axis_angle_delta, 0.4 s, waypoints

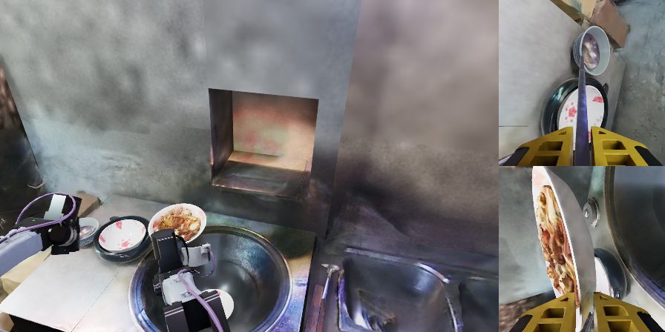R 359 5 217, 85 36 -40, -36 -16 -92, 8. L 313 326 220, 56 49 -67, 65 23 72, 8. Camera -302 -391 943, 83 22 -52, 26 -97 0

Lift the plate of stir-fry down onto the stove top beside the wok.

right position: -5.6 4.1 -5.4; rotation: -0.04 0.28 0.96 8.6; gripper: 0.0
left position: -0.2 -0.1 -0.1; rotation: -0.63 -0.30 0.72 0.5; gripper: 2.1
